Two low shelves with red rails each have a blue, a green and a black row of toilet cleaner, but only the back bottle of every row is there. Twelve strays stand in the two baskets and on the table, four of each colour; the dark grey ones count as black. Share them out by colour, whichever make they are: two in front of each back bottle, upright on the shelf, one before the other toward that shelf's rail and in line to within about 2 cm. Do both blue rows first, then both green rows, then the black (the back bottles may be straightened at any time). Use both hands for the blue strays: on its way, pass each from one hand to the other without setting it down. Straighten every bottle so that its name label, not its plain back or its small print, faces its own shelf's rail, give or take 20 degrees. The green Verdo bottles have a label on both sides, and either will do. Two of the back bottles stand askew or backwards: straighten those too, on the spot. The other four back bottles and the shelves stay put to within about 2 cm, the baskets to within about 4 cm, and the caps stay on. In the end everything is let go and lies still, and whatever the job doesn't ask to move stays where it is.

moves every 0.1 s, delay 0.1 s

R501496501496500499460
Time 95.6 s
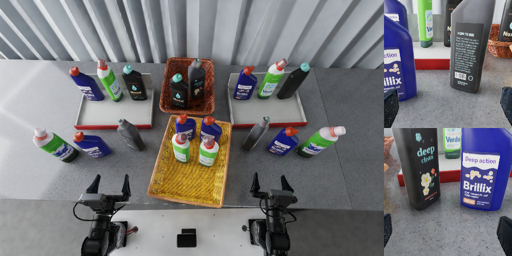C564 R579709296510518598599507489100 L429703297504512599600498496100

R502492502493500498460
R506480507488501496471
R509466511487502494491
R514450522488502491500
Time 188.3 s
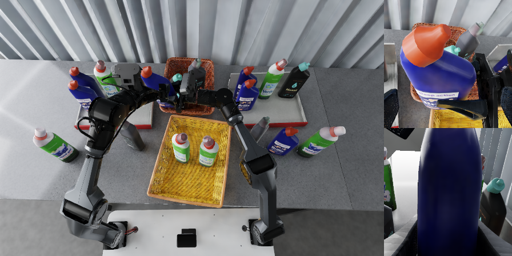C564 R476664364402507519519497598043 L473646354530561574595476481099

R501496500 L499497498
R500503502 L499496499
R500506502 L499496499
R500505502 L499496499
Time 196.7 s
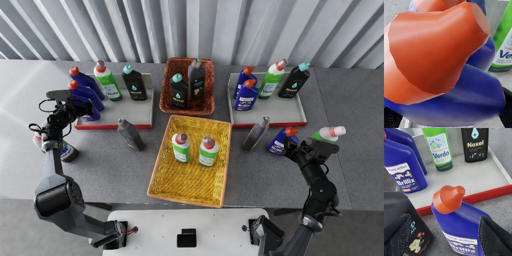C564 R595678319502547588596524484064 L388697371493564577600500508087

L498515498498499498490
L500522496495500497490
L503529495493502496490
R501505509500501499500 L505533493491503496514
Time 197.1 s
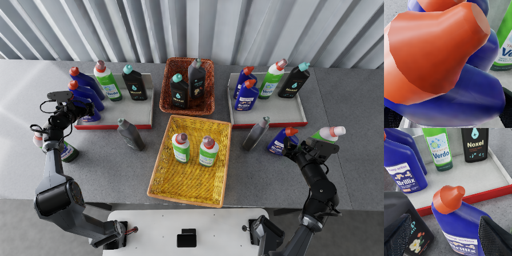C564 R595678319502547588596524484064 L388699371493565576600500508087

R503512518499503499500 L506536491490503496514
R505515526500503499500 L506527488491503496512
R507518529500504500500 L506522485492502496500
R507515525 L506513481493502496500
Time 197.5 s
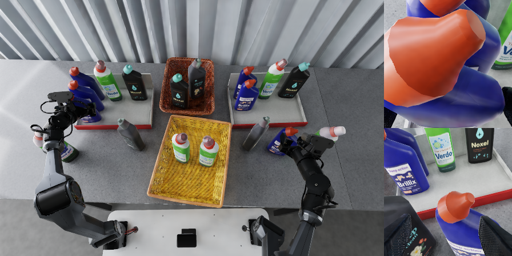C564 R594681326502547588596524485064 L388698371493563577600501508099

R506511522 L505508479494501496500
R505506515 L505507476494501496500
R505504510 L505508475494501496500
R505501505502502499460 L505520480491501495500
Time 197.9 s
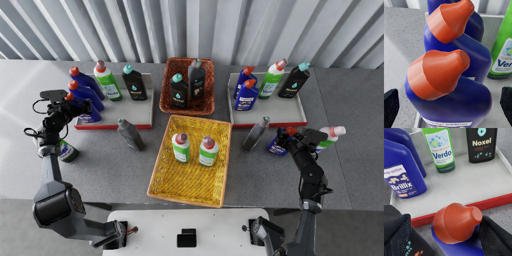C564 R594685331502548588596525484064 L387686367490557581599503510099

R505499502502502499460 L506531486489502494500
R504499501501501499460 L506540490488502494500
R503500500501501498463 L505543491487503494500
R504500499501501498463 L505542492488503494500
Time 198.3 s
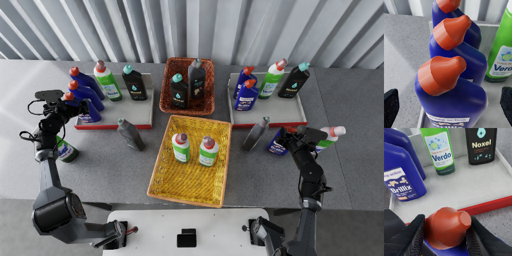C564 R595685332503547588595525484038 L387683366489556582599503511099

R504500499500501498463 L505542492488503495500
R505484500503502498490 L505537494489502495500
R506468500505503498490 L504526496492502496500
R504466500503502498490 L502515498496501498500
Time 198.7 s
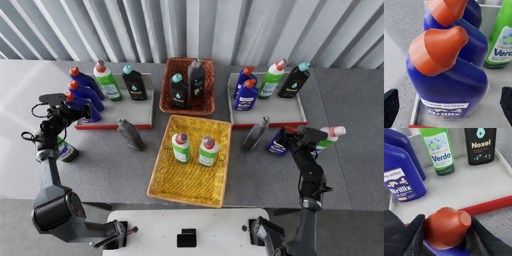C564 R595685332503548588595526483038 L388692364493564577600499509099

R502464499502500497490 L501506499
R503467500504500496490
R503471501505501496490
R505475502506502497490 L500498501
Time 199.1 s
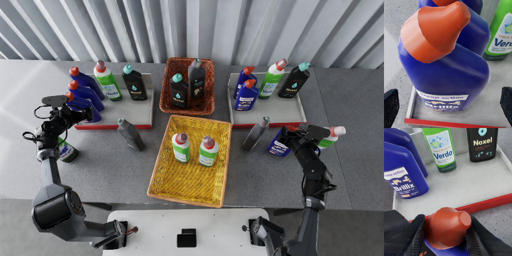C564 R594682331501551586595526484038 L388694363494565576600499509099

R506475502507503497490
R506475502507502496490
R506474502508502496490
R505477502507502496490
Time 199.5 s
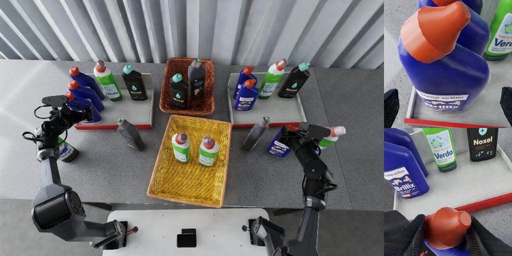C564 R594680332501551586595526484038 L388694363494565576600499509099

R504483501505502497490
R503488500504502498490
R502493499503501499490
R501497499
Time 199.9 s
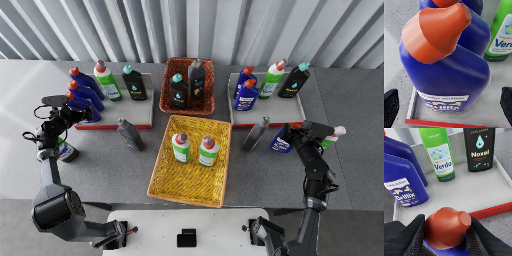C564 R595676332503547588595525483038 L388694363494565576600499509099

hold
hold
hold
hold
hold
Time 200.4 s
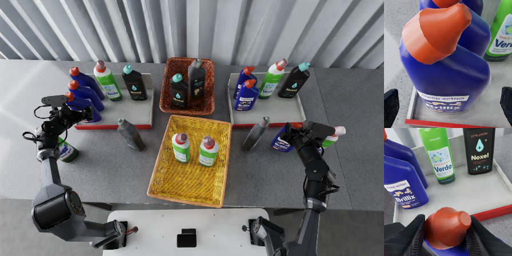C564 R595676332503546589596524484038 L388694363494565576600499509099

hold
hold
hold
hold
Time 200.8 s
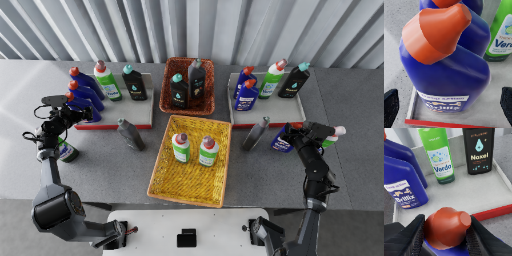C564 R595676332503546589596524483038 L388694363494565576600499509099

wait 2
R501493507502501499490 L501496491499500500500
R501487513505501499490 L502492483
R500475525508501496490 L511486481499502497468
R500467535510501494490 L518482482498504496468
R490458544512498493490 L536476488499507490481
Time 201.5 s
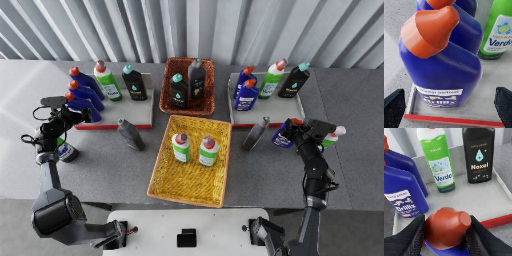C564 R595672336505542591596523484038 L390691360495564576600498508079

R483452548513495491490 L552470494501510485500
R465453544509489494490 L568465502503516484500
R451456538506485497490 L576463507504519483500
R438463527500481501490 L580467509505523485500
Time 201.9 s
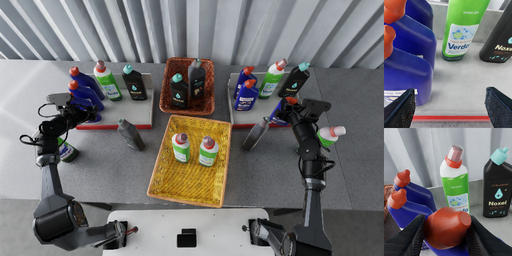C564 R586658353497531595598520496038 L409680360515562577598483494068

R430470517496478503490 L581470510505524487500
R427475508494477504490 L581476508506526490500
R426476503494477504490 L581480506506528493500
R428475500496479504490 L580484502507529496500
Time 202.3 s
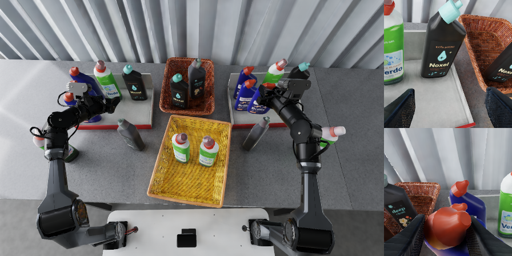C564 R562651359471537588595526520038 L434671363541553575591476467068

R429473498497480504490 L580486499508529497500
R435473496499483505490 L579490494509529498500
R440473495501485505490 L579492491509529498500
R450478497501487505490 L580493488509529498500
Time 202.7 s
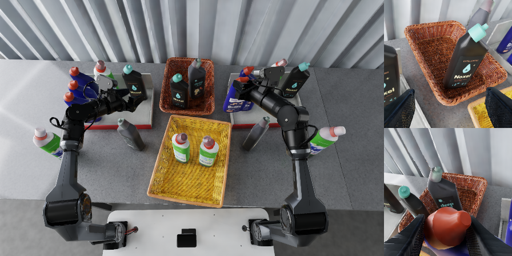C564 R539645360451539578587531539038 L458668363561546565578482440068

R457482499500489505490 L581493485510530497500
R465487500500492505490 L582493482511530496500
R470490500499494505490 L582493480512529496500
R478493500500496504490 L580494480512527496500
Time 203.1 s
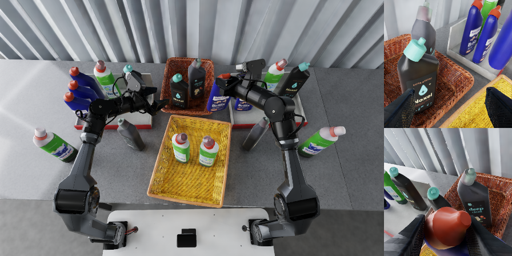C564 R527645362442540571581535547038 L483668361578539550557491418068

R483493499500497503490 L578494481513526495500
R491490497501498503490 L567496485511521495500
R495486494502499503490 L558497489509517495500
R498483492503500503490 L541497495505510496500
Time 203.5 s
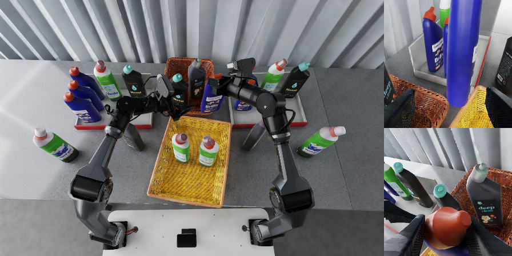C564 R523648364440542568580537548038 L504670358587533537539502408068

R499481491503500503490 L529498500503506497500
R499481491504500503490 L516494499501504497500
R499481491504500503490 L509490495500504496500
R499484492503500502490 L504488492500504496500
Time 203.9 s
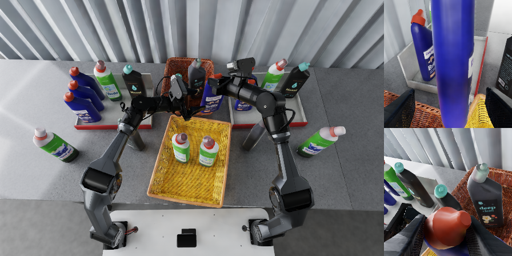C564 R523648364440542568579537548038 L513673360588532535535505406068

R499486493503500502490 L503486491500504496500
R500489495 L503486490500504496500
R500494498 L503486490499504496500
L503488490499504497500
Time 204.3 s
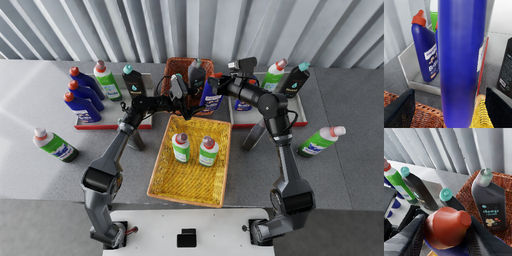C564 R523644362439539569579538549038 L513673360588531535535505406068

R500501502 L502491492500503498500
R500501502 L501494494
R500501502 L500496496
L499497498
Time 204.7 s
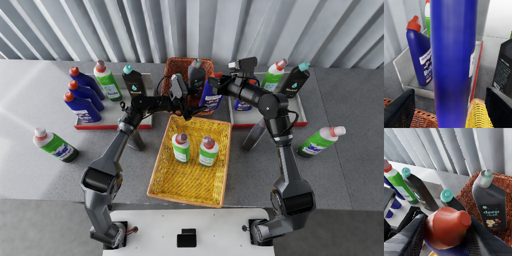C564 R523643362439539569579538549038 L514671358590530532532505405068

R500501501 L499499499
R500501501
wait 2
L508502504500501499500
L517503507
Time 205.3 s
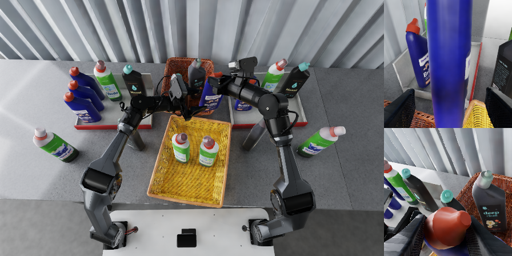C564 R523643362439538569579538549038 L514670358590529532532505405068

L525505510
L530509511
L527511511
L521511512
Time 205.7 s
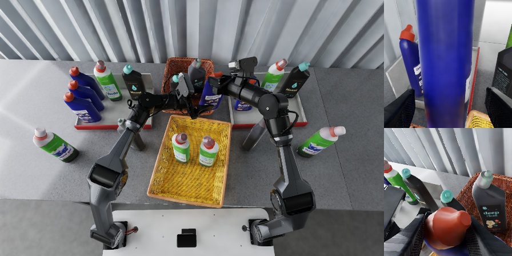C564 R523643362439538569579538549038 L521670359592527529529504405068

L514509510
L509507509501499501500
L504504507501499501460
L501503506501498501460
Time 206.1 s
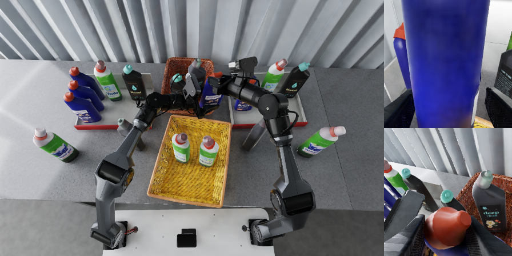C564 R523643362439538569579538549038 L526673361592528529529503404062

L500502504501498501460
L501501501501499501460
L501501502501499501460
L501501502501499501460
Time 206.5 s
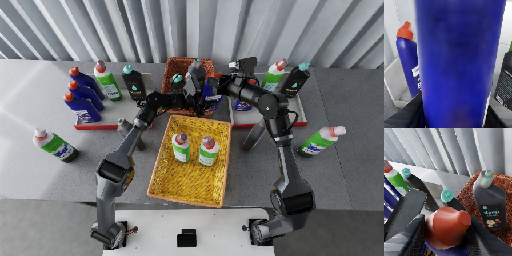C564 R523643362439538569579538549038 L526673362591528529530503405043

L501501501
L501501501
R506517493494498495528 L501497501
R512533485488496492528 L501493500502499500490
R522526474488497492523 L500494500
R528524465486496493500 L499485499502499497490
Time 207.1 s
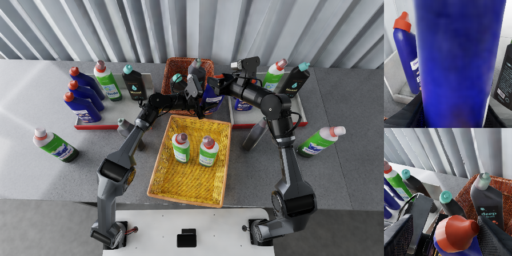C564 R525642360439538570579536549062 L527678362590532529529504404043

R530516466491497488500 L497474499503499494490
R531511471496499482500 L496468499504499494490
R528513478499500478500 L504464498505502490490
R528516483499501475500 L513462497504506487490
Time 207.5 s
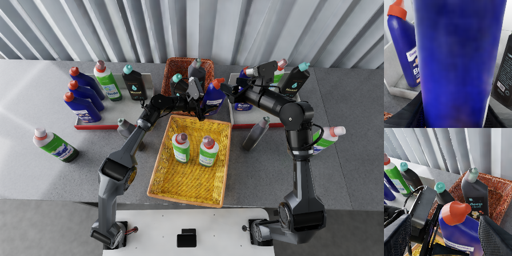C564 R535635350443540572582526551064 L527682362590534528529503404043

R518519493497501481500 L523463498508509485490
R508522502496501488500 L530466497510512485490
R503528507492500493500 L529471497515511489490
R501532508490500495500 L524472497518509491490
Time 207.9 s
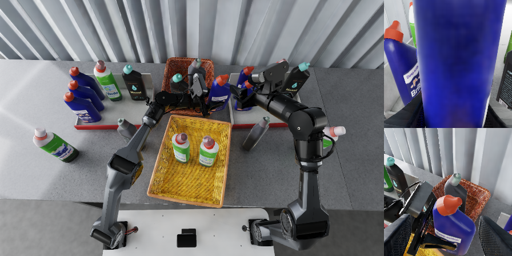C564 R540630346451540577586508551064 L535679365594524523522506403043

R501534507489500495500 L515472497518506493490
R501534508489500496500 L509470497517504494490
R501534508489500496500 L502468496512502494490
R501534508488500496500 L498467494508501494490
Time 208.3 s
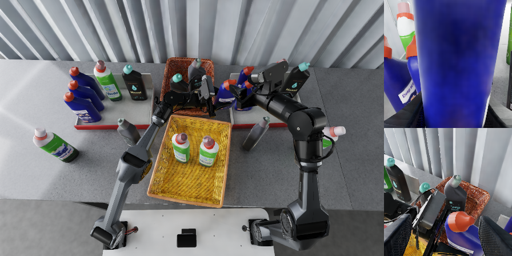C564 R540630346451540577586507551064 L542681366596519519515519403043

R501530506489500496500 L497466493506501494490
R500525505491500497500 L496466493505500494490
R499517503494500499500 L496466493504500494490
R499508501 L496466493504500494490
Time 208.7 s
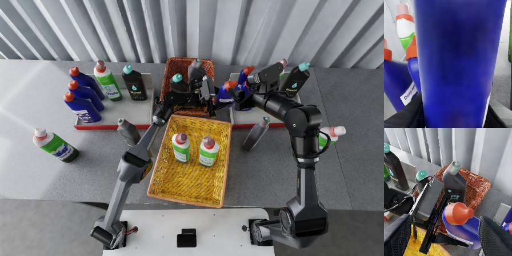C564 R540636348452547574586508550064 L542681366596519519515521403043

L497467494504500494490
L497474496503500495490
L498484498502500497490
L499494501
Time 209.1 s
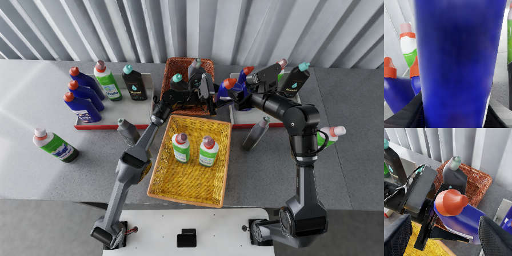C564 R540638348452549573586509550064 L541673364597513519515523404043

L499502502
L500505503
L500507503
L500507502
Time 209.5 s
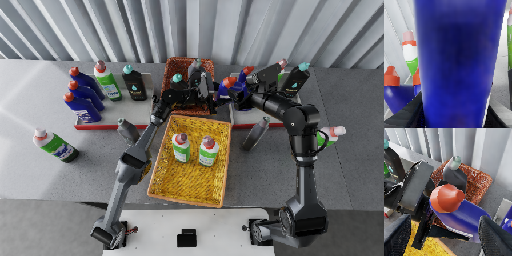C564 R540638348452549573586509550064 L541671364598511519515525404043

L500506502
L501505501
L501504500
L500503500
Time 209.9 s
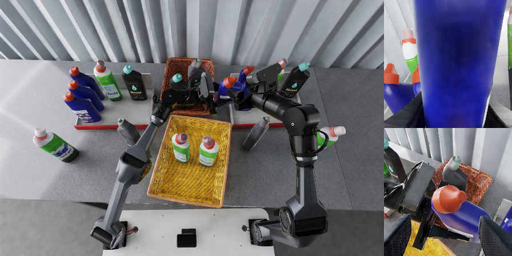C564 R540638348452549573586509550064 L542672365598512519515524404043

hold
hold
hold
L500498499
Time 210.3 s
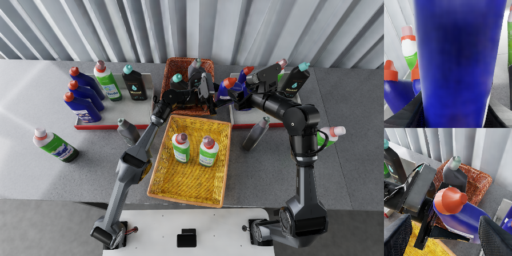C564 R540638348452549573586509550064 L542673365597513519515524404043

L500498499
L500497499
L500497500
L499497500
L500497499
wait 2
R496507509500501499500
R492514518
R489517524
R488519529501502499500
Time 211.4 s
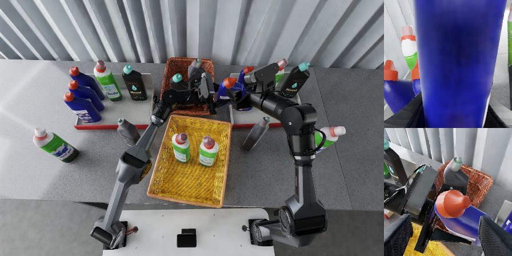C564 R537640350452549573586509551064 L542673365597513519515524404043

R490516526
R491512522
R495508515
R497505510
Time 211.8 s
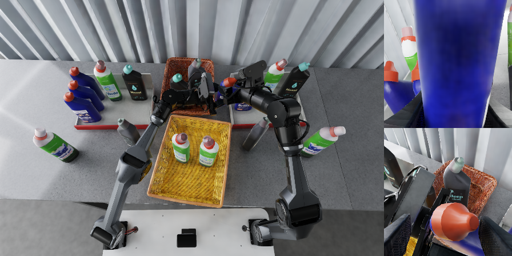C564 R534645357452549573586509550064 L542673365597513519515524404043

R500501506502501499460
R502499504502501499460
R502500502501501499460
R500500501500501500460
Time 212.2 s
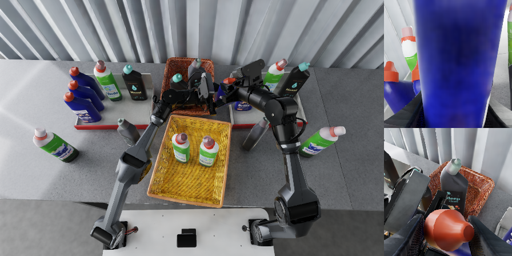C564 R534645359453549574586507550041 L541673365597513519515525404043

R500500501500501501461
R500500501500501501461
R500500501500501501461
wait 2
R500497501 L490522499498501505540
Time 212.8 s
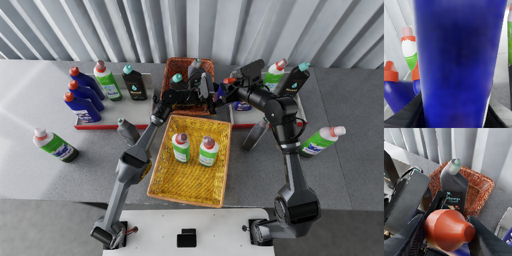C564 R534645359453549574586507550040 L541673365597513519515525404042

R501494500502501501490 L481543498498503511540
R501493500503501500490 L466539493498504510540
R502481498508499499490 L455543492496504509529
R504468497512499500490 L445548494488498512514
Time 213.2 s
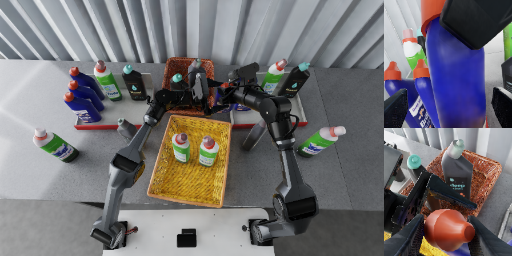C564 R533654360454557568587514547040 L532671362597515519514526405090

R504464496513499500490 L440547495482492515506
R512470496509501501490 L441545497478487516500
R519476497505503501490 L444546498477484517500
R535492498497507501490 L446549500476482517500
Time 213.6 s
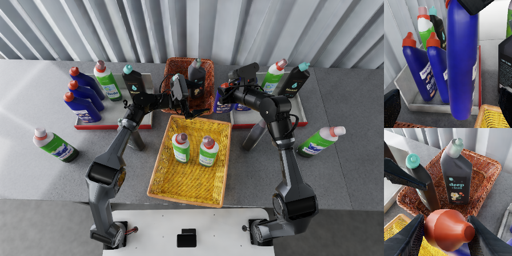C564 R534653360455556569588514546040 L512670360591526531528516405096

R546506499490509501490 L447552501476481516500
R552522503489508500490 L447553502476479515500
R552532507490506498490 L446552503477478514500
R542530512496502499490 L444551504478476513500
